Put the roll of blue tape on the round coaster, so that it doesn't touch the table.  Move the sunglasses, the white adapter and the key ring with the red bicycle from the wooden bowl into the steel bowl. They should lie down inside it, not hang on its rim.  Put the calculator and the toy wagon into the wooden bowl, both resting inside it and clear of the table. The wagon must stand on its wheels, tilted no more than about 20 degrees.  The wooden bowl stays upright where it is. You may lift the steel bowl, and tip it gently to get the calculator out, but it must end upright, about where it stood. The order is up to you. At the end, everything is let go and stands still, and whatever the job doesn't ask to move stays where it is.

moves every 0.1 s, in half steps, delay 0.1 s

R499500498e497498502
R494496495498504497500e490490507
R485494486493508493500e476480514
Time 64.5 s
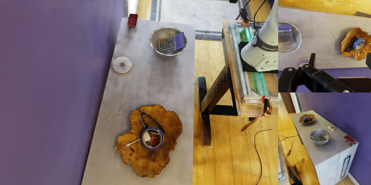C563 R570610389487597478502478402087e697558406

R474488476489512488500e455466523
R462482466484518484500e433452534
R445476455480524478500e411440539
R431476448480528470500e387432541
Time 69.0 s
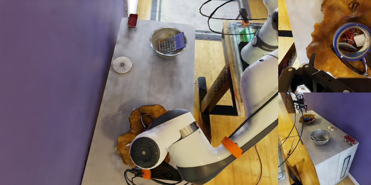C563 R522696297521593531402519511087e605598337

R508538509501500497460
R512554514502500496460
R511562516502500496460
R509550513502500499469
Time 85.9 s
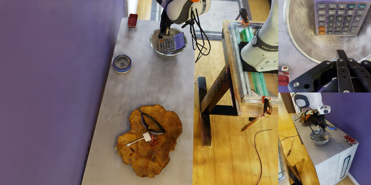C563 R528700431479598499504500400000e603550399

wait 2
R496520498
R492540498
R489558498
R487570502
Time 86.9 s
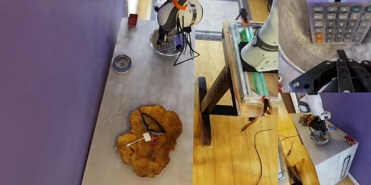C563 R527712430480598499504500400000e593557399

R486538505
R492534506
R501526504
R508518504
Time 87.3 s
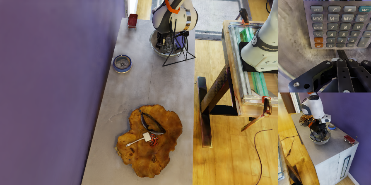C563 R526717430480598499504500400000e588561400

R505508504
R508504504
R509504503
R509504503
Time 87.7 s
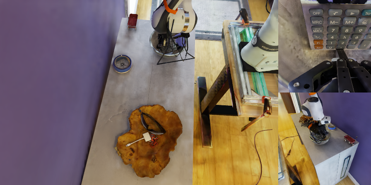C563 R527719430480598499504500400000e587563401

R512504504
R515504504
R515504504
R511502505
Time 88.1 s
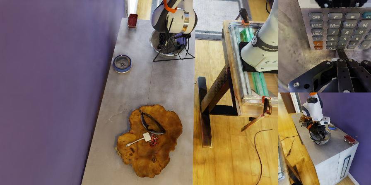C563 R529720430479598499503500400000e587563402

R508500504
R505498504
R504498502
R504498502
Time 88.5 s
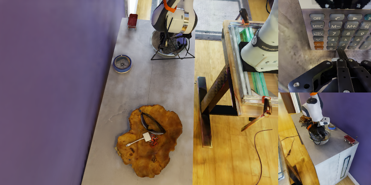C563 R530721430479598499504500400000e587563402

R504498502
R504498502
hold
hold
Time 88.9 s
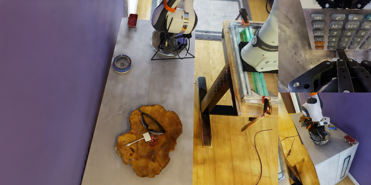C563 R530721431479598500504500400000e587563402

hold
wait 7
R499472498
R497446499
R502410499
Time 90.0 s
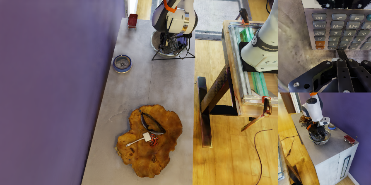C563 R530720432480598500505501400000e589561402

R509380492
R516366467494504502500
R523362448491506501500
R522388419492502498540
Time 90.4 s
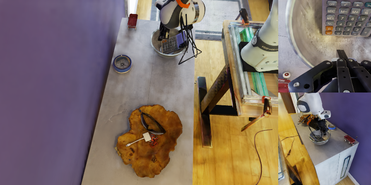C563 R528706434479598503506505400000e598554400

R520418402492500496540
R514452389491498494540
R506474389494498492533
R499488396497498492523
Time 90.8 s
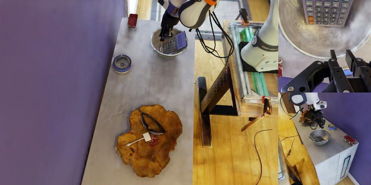C563 R529693419479598501509503400032e612546398

R492494404499498491514
R489496406500498493505
R486496408500498493500
R482496410500498493500
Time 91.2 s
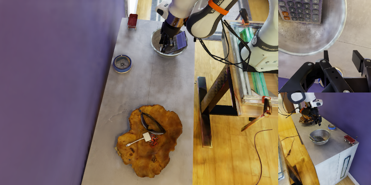C563 R528693404481598500512502401047e614545395

R476496412502498492500
R474498413504498492500
R471500415504498492500
R471504415507498493500
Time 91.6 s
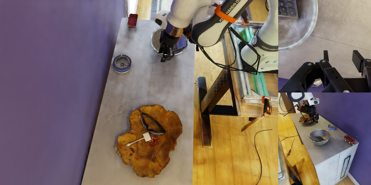C563 R527692392483599498516501401047e615545392

R470504417507498493500
R470506414509498492500
R469506412509498492500
R468506411509498492500
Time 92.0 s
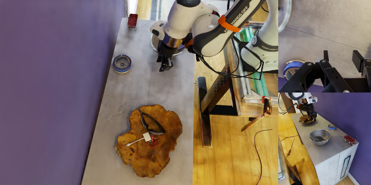C563 R524692378485599498519501402047e614547387

R468506411509498492500
R468506411509498492500
R468506411510498493500
R468508411510498493500
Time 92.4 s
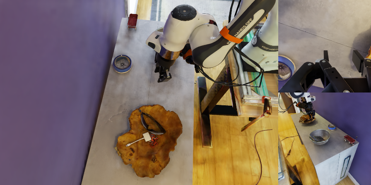C563 R522691365488599499523502403047e613549381

R468508411510498493500
R468508411510498493500
R468508411510498493500
R468508411510498493500
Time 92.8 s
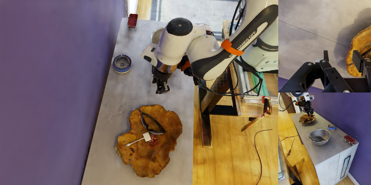C563 R519691351490599499526502404047e612552374

R469508409511498495500
R469508409511498495500
R468508408511498495500
R468510408513498494500
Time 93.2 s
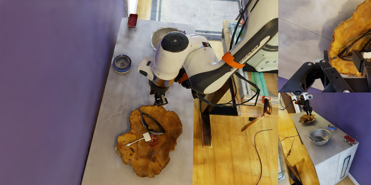C563 R516691337492600500530502405047e610556368

R468510408513498494500
R468510408513498494500
R468510408511498495500
R468512408512498497500
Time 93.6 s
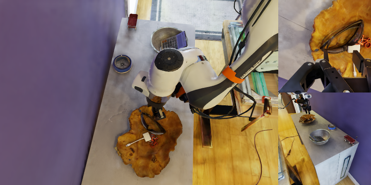C563 R514691323495600501533502406047e608561362

R469514412512498497500
R474514433512500497500
R475524447512500497500
R479530459511502498500
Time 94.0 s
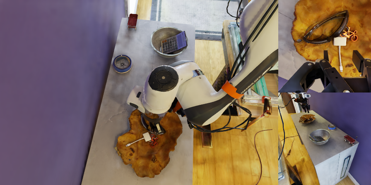C563 R511691311496600502537503407047e605567357

R482534464511502498500
R485534467511502498500
R487528475508504497500
R489526484508504497500
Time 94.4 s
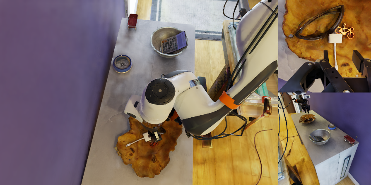C563 R509695306496600504539505408047e603572354

R490526490506506498500
R493526493506506498500
R494526492506506498500
R494528492506506498500
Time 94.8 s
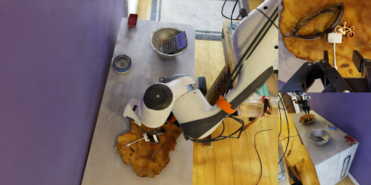C563 R509698306497600504539505408047e602574352

R494526492504506499500
R494520492504506499500
R494514492504506499500
R493510490503506501500
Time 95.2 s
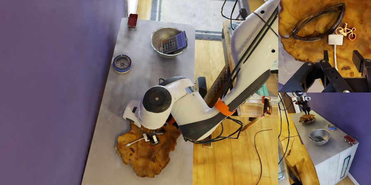C563 R509700306497600505539506408047e602575352

R495508489503506501500
R496510491503506501500
R497510492
R498508497
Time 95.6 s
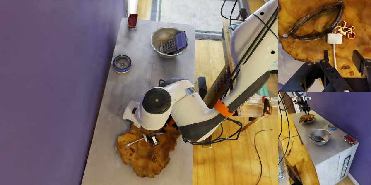C563 R508700305497600505537506407047e601576351

hold
hold
R499496503
R501494504
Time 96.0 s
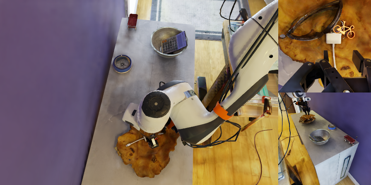C563 R508702304497600506536507407047e601578350

R501496504
R501498504
R502498503
R502498503
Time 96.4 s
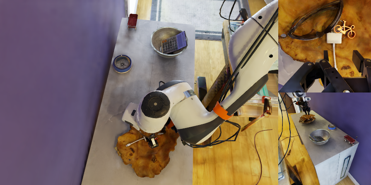C563 R508701304497600506536507407047e601578350

R502498503
hold
R503516505
R505536507
R507552510499502498500
R507566510
R502564506
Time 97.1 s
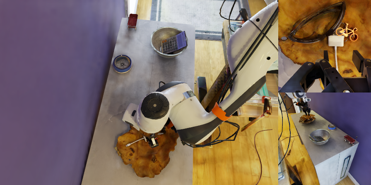C563 R508705306498600508536508407047e600579350

R500558500
R498548497495502503500
R497540492495502503500
R496536491494502502500
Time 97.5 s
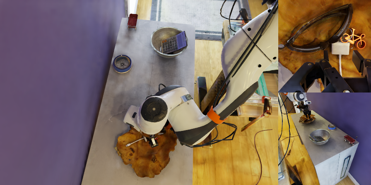C563 R509712308499600509536509407047e598583349

R496534491492502503500
R495528489492502503500
R492528488492502503500
R495528489494502502500
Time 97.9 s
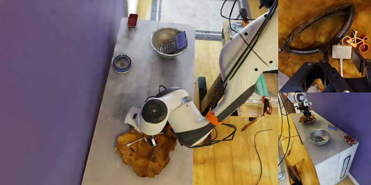C563 R509716308498600509536509407047e598584348

R494528487494502502500
R492526488494502502500
R491526487492502503500
R490522485492502503500
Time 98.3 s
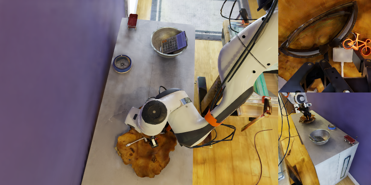C563 R510718309499600510536510407047e597585348

R490518485492502503500
R491514484492500503500
R493512486494500502500
R493512486494500502460
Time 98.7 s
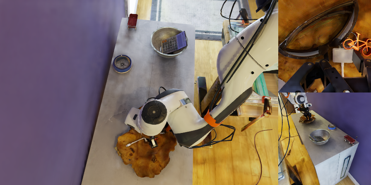C563 R509719308498600509535509407047e597586348

R493510490494500502460
R494508495497500502460
R496506498498498501465
R497506499500498500465
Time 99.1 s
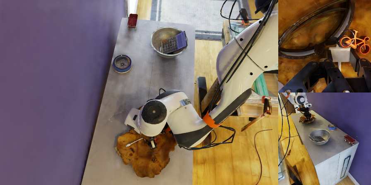C563 R509720307498600507534507406035e597587348

R497506502500498500465
R497506502
R497506502
R497506502
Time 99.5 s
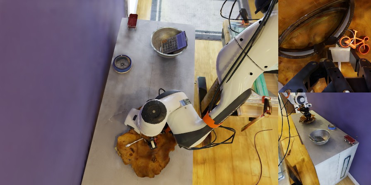C563 R509720307498600506535507406035e597587348

R497506502
R499506503
R499506503
R499506503
R499506503
R499506503
R499506503
R499506503
R499506503
R499506503
R499506503
R499506503
R499506503
R499506503
R499480503
R500454500
R502418499
R504384502502500499467
R513364523503498498474
